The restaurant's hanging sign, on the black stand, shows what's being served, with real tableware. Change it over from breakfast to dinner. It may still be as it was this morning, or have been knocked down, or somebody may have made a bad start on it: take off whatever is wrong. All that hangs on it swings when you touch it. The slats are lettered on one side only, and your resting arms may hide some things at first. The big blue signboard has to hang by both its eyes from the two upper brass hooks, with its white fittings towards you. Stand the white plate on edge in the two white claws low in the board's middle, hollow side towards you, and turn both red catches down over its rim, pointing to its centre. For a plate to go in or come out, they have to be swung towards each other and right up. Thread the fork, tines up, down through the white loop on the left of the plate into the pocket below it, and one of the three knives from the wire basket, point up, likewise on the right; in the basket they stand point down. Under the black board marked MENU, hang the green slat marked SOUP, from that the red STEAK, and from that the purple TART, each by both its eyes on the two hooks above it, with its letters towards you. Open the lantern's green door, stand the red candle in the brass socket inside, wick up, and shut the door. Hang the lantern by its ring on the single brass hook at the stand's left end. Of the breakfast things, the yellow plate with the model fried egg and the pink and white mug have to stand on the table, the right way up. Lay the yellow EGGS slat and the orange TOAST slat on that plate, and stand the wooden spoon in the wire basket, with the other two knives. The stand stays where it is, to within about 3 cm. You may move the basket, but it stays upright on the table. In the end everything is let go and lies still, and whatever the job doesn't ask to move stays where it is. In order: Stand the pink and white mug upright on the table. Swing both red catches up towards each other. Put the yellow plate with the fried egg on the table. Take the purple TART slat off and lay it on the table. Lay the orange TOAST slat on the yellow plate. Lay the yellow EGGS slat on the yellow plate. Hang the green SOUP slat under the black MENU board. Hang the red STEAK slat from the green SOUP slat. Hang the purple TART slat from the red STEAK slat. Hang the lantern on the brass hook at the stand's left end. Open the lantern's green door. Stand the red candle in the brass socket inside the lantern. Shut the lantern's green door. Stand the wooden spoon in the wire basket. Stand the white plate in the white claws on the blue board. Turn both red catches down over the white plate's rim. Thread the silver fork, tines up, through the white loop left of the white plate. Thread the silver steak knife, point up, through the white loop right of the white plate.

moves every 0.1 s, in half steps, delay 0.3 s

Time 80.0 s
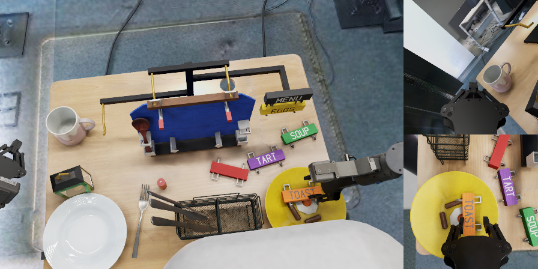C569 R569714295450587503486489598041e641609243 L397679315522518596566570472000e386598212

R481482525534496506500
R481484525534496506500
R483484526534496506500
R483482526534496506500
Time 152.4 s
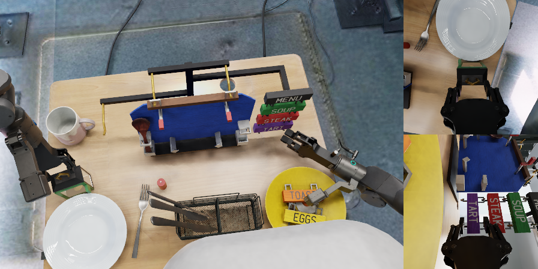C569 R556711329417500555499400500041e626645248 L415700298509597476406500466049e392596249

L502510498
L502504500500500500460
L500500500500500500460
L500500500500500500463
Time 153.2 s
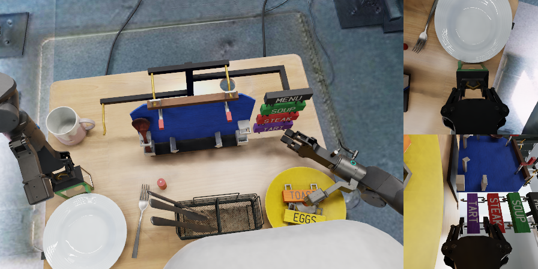C569 R556711329417500555499400500041e626645248 L416702298509597476406500466032e392597249

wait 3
R501494496491500503481 L507480505504500503490
R501490492481500505481 L514460513
R502484490476500508487 L538456525508498501490
R500482490476498510500 L554464530511496506490
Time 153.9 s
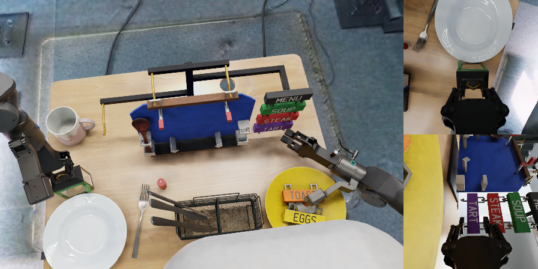C569 R556711328417501555500400501038e626644248 L416702298509597476406500465032e392596249

R499486492483498507500 L553472523510498504490
R501486494483500505500 L556476514506498501490
R499488492478500508500 L564476507504494501490
R499486492478500508500 L574474505504494499490
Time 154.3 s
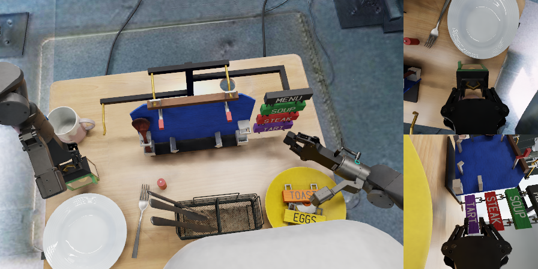C569 R557709327416506554505402517023e630640247 L423695302506598481407499463032e393593250

R499492496489500504500 L544484504
R497492495489500506500 L543484497500498498490
R497492495480500509500 L558482494500494498490
R497490493478500508500 L574476494502494498490
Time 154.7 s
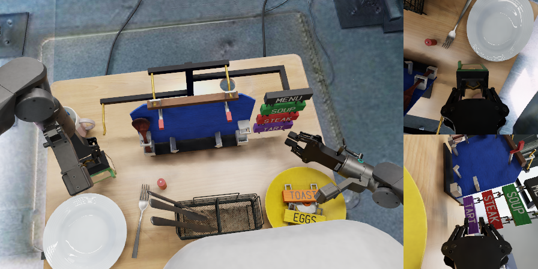C569 R557707325416510553509405531023e632637246 L435691303507598484409499459032e395591252

R499492496487500504500 L545484498e513478517
R496492497487500506500 L545484496500498498490e515476517
R497490495482500509500 L556482491500494498490
R497488495480500509500 L573478490501494496490
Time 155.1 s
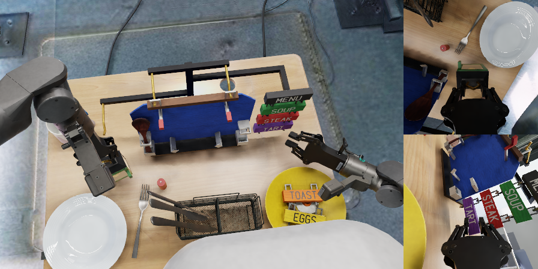C569 R557706324416512552514411543023e633634246 L446688301508598484411500455032e397589255

R496492497487500506500 L545484496
R497492495487500506500 L547484500500496498490
R497492493482500509500 L561482498500490498490
R497490493480498511500 L574478496502492498490e533474530
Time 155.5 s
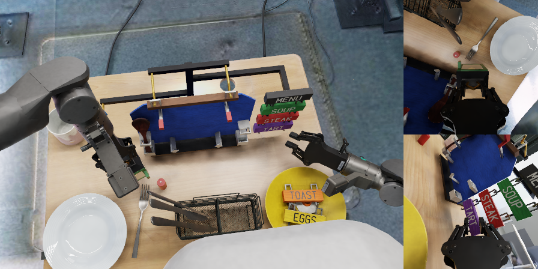C569 R557704324415514551518418554023e634632246 L458684300511598485412502452032e401585259

R499492496488500508500 L545486498e525474521
R499492496489500506500 L542488501500496500490
R497492491482500509500 L559490502500490500490
R497490491480498511500 L574486507500488498490
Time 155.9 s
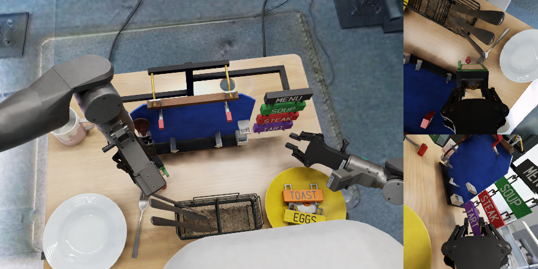C569 R557703323414515549523426563023e635630246 L470681299513598486415503447032e405582264

R499492496486498508500 L546490502500494498490
R501492496488500508500 L546494506500492498490
R501492492484500511500 L562494507498486500490e545484532
R500492490480500511500 L576492507498486498490e555484536
